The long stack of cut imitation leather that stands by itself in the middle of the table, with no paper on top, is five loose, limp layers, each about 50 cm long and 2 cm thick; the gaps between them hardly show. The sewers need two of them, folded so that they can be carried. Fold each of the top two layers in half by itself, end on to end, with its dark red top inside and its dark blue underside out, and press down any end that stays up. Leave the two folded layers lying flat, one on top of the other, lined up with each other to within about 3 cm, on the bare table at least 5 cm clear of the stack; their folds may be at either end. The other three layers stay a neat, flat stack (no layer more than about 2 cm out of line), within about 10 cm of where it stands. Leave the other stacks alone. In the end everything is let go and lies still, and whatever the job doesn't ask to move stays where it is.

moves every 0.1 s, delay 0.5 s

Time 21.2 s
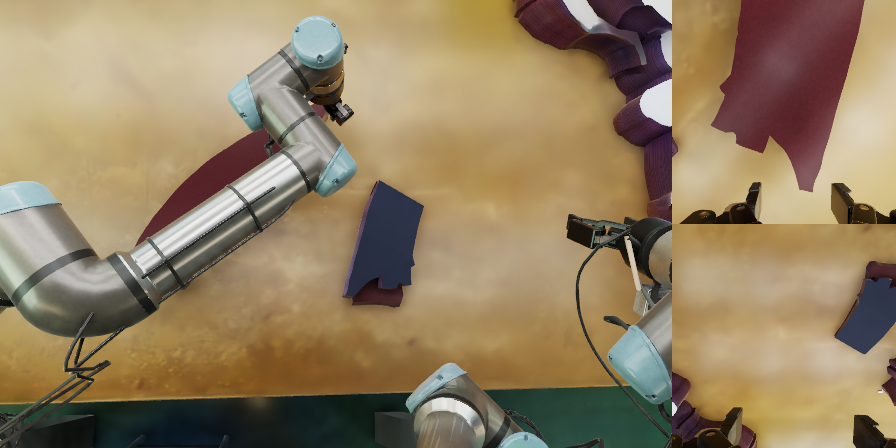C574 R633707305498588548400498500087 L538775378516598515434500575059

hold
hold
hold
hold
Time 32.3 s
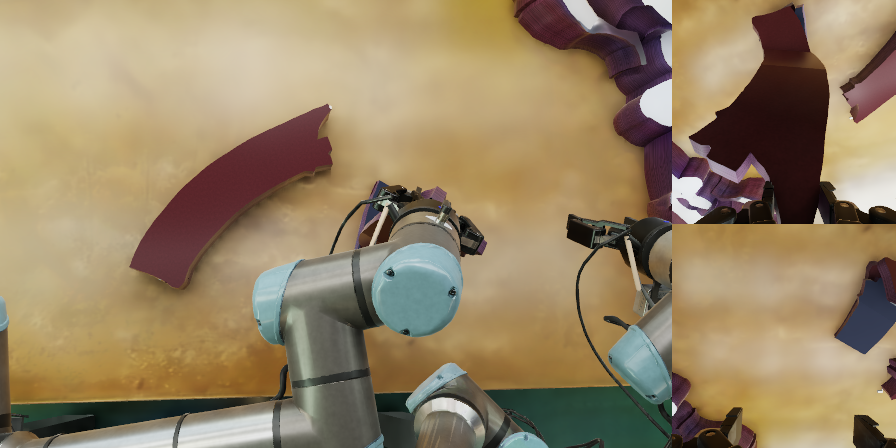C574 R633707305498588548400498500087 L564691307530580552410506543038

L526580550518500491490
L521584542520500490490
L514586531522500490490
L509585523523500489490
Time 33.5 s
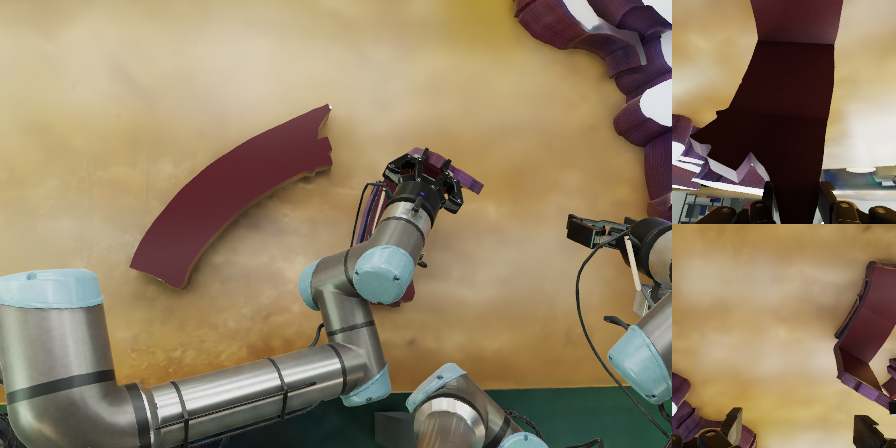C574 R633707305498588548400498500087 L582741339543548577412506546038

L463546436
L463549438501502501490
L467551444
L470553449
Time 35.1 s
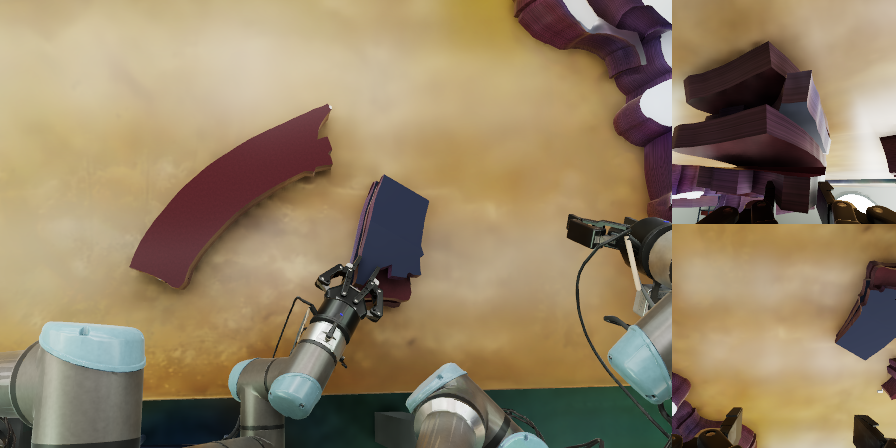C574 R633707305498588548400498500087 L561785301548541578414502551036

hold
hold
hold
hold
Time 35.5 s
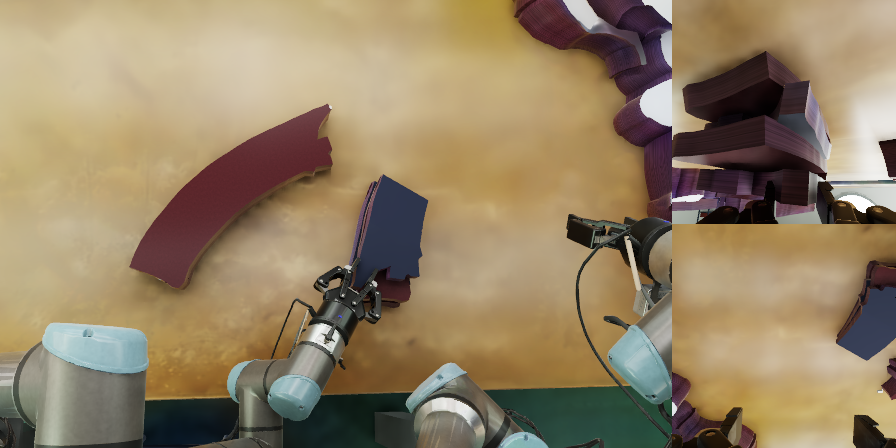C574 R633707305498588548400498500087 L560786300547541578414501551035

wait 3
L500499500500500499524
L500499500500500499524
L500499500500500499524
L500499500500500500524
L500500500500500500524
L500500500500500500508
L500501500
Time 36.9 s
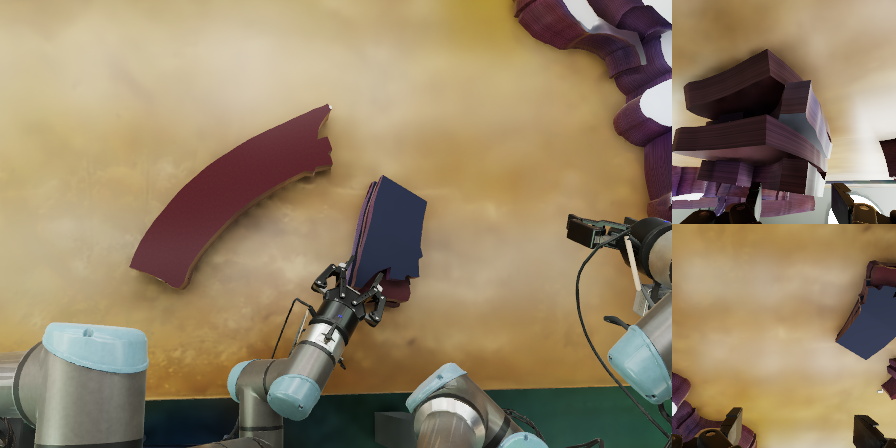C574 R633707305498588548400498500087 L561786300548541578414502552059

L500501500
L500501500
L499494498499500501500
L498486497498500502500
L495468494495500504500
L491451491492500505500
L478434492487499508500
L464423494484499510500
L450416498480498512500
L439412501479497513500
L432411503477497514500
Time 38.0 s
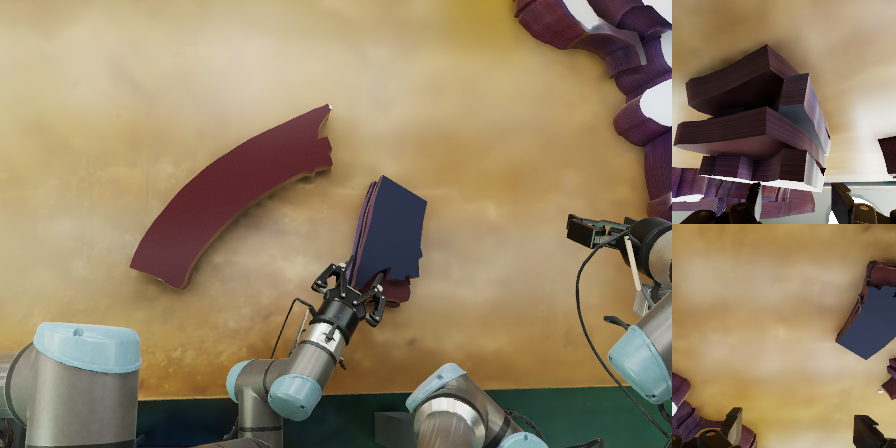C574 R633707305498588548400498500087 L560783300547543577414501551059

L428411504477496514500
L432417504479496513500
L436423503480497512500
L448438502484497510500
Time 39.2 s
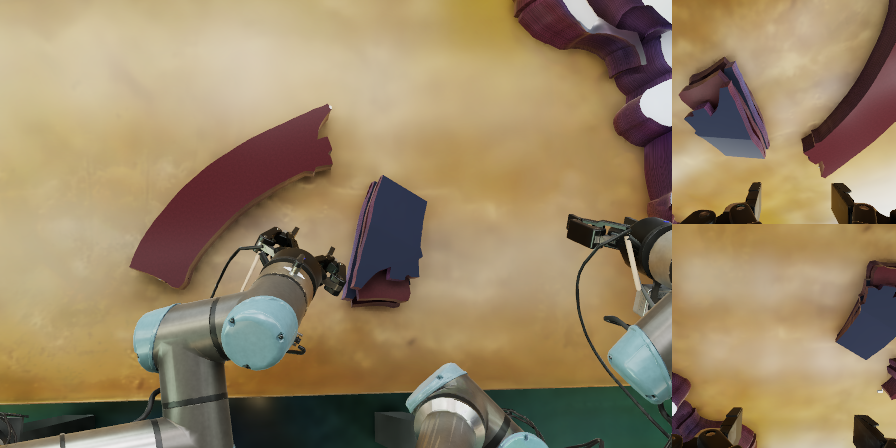C574 R633707305498588548400498500087 L528733299527581552412500547059

hold
hold
hold
hold
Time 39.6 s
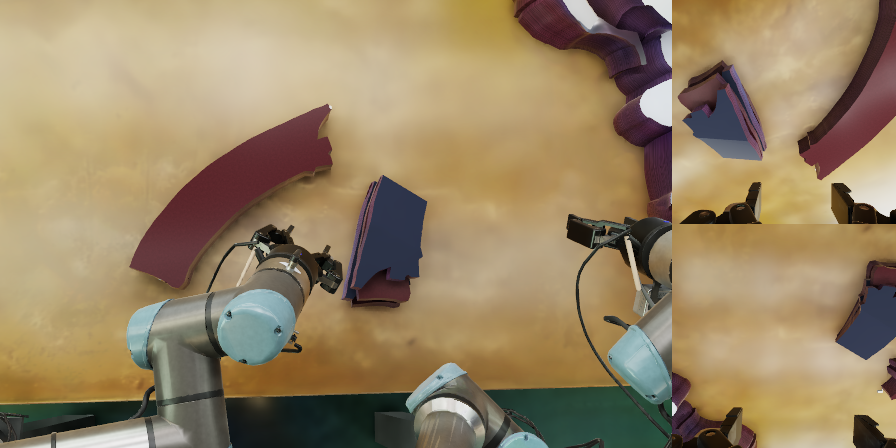C574 R633707305498588548400498500087 L526731299526582551411499546059

hold
hold
hold
hold
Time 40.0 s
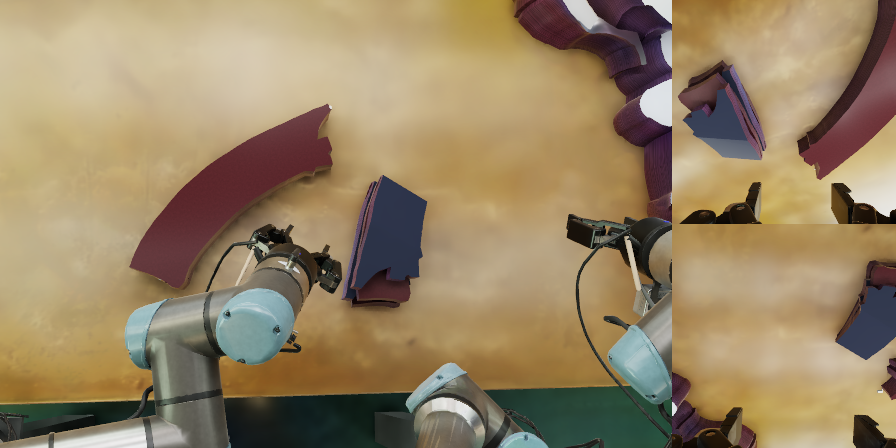C574 R633707305498588548400498500087 L526731299526582551411500546059

hold
hold
hold
hold
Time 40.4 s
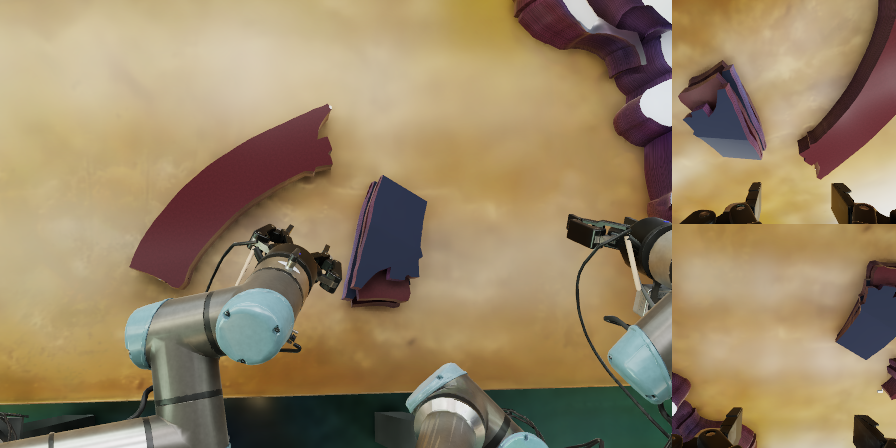C574 R633707305498588548400498500087 L526731299526582551411500546059

hold
hold
hold
hold
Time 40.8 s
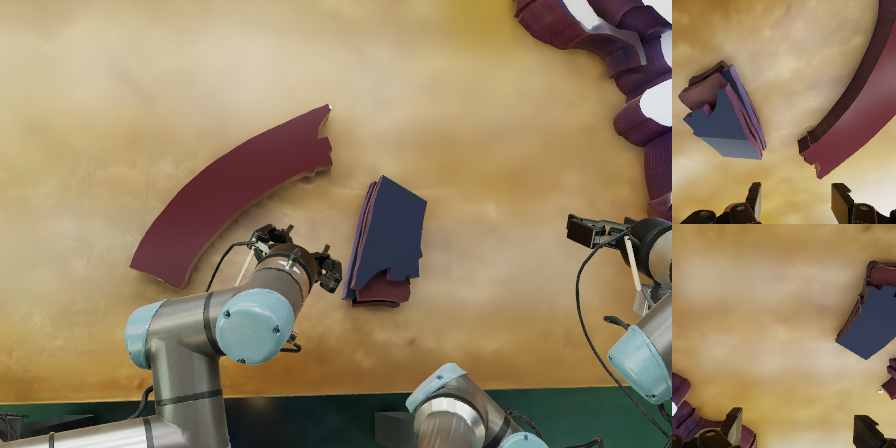C574 R633707305498588548400498500087 L526731299526582551411500546059

done
